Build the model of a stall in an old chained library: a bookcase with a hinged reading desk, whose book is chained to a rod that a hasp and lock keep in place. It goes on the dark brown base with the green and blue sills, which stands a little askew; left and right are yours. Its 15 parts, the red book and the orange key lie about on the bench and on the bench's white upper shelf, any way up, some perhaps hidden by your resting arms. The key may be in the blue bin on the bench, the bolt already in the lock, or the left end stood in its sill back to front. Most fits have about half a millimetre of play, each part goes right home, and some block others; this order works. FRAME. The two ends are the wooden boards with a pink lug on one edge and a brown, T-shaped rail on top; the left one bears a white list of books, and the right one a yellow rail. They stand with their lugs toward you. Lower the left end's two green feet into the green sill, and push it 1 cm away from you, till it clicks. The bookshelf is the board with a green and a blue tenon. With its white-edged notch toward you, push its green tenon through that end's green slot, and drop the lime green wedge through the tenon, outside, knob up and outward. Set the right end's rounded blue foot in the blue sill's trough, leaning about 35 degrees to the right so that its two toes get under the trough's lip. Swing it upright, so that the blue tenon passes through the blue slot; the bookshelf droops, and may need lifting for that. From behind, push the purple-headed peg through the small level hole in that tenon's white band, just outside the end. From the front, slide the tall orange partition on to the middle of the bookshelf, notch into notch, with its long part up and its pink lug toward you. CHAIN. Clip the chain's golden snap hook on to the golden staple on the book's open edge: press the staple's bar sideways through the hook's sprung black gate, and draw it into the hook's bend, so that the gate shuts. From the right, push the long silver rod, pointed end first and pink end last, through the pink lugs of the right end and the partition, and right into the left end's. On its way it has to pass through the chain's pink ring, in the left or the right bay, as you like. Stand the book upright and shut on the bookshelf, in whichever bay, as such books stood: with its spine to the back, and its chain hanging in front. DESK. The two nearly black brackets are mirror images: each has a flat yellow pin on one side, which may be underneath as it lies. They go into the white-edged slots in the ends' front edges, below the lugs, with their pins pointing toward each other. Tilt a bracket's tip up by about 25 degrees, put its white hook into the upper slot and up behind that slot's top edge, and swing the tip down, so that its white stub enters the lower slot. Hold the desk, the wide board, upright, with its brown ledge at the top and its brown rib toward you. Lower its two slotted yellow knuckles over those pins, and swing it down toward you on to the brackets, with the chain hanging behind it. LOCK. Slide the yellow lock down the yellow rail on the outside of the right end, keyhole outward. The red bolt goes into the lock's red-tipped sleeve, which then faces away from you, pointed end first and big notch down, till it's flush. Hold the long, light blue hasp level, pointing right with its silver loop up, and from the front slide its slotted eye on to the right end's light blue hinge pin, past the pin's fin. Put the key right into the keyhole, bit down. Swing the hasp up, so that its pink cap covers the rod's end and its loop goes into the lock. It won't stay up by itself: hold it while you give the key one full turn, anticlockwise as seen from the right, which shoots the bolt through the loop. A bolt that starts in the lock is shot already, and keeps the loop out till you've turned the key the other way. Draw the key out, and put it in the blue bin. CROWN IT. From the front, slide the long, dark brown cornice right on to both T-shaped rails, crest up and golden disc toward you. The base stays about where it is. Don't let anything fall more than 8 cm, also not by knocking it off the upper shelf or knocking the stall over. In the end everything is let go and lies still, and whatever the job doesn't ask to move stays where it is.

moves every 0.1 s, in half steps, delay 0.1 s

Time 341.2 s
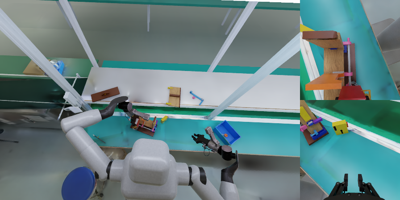C561 R590762316448562558582518554021e601714202 L473754343524596490464499407056e394668306

L510502521
L510502523e521488514
L510502519e519486510
L504500520
L506500518
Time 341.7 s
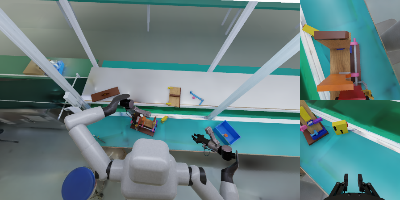C561 R590762316448562558582518554021e601714202 L476754347525596490463499407056e398667309

L505500516
L505502514
L505502512
L505500510
L505500508e510488503
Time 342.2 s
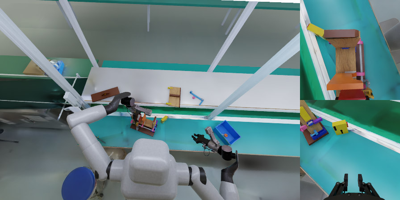C561 R590762316448562558582518554021e601714202 L477755351524596490464499407056e401666311

L505502508e510488503
L499502510
L501502508
L503502506
L503504506
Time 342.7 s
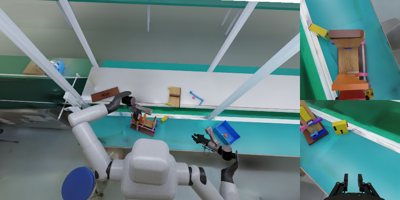C561 R590762316448562558582518554021e601714202 L478755353524596490464499407056e403665313

L503504508
L503504506
L503504506
L500506502e508490501
L500508500e506490501
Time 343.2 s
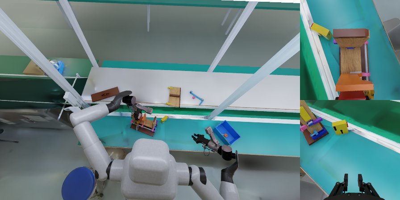C561 R590762316448562558582518554021e601714202 L478756355525596490464499407056e404666314

L496508502
L500506502
L500504500
hold
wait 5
L500500500500500500515
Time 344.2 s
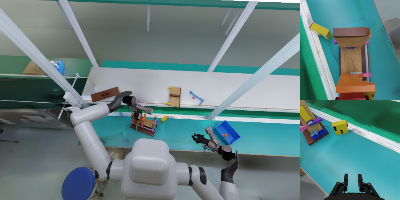C561 R590762316448562558582518554021e601714202 L478757355525596490464499407056e405665314

L500500500500500500515
L500500500500500500512
hold
hold
hold
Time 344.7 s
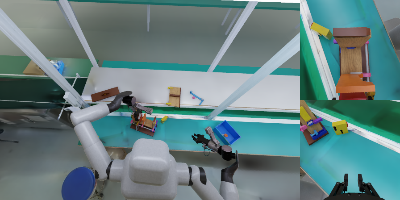C561 R590762316448562558582518554021e601714202 L478757355525596490464500407069e405665314

L498486502
L494476503
L495468506
L493466507
L493466507
L495468506
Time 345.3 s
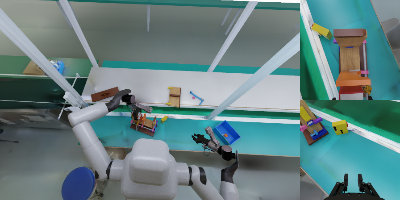C561 R590762316448562558582518554021e601714202 L477752355524596489463499407069e405663312

L497472506
L497482506e503480494
L499490506e504484496
L497496506
L500498504
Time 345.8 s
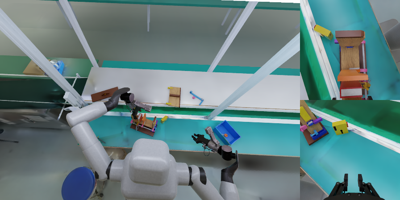C561 R590762316448562558582518554021e601714202 L476748356525596489463499407069e404660311

L500498504
L498498504
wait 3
R500502500500500500505
R500502500500500500505
hold
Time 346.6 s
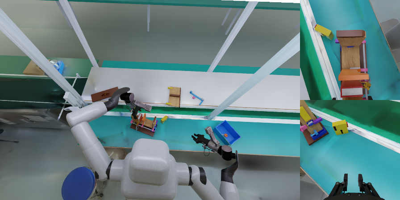C561 R590762316448562558582518554024e601714202 L476748356525596490463499407069e405659311

hold
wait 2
R502500502e500498500
R511500509500508502500e502496502
R520498520498516504500e506494503
R530502525497522506500e513490507
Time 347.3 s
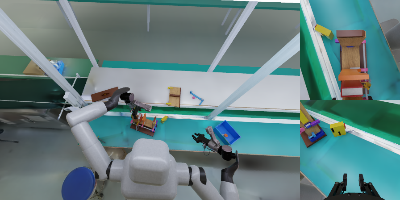C561 R592761318450561561584519550025e602714202 L476748356525596490463499407069e404659311

R541506529495526508500e517486511
R553514528491532511500e519484512
R561520527487536511500e521482514
R566528520481538510500e523480516
R569536512477540510500e524480518
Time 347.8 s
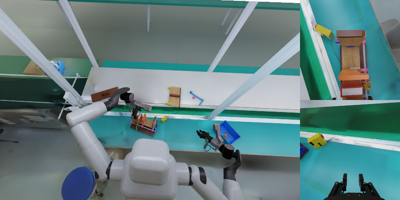C561 R605764326464562569593530522025e606711205 L476748356525596490463499407069e404659311

R570544500475540508500e524478518
R567552488471538509500e524478520
R560554477467536509500e524478522
R555556465464532507500e524478524
R546554456462528505500e522478524
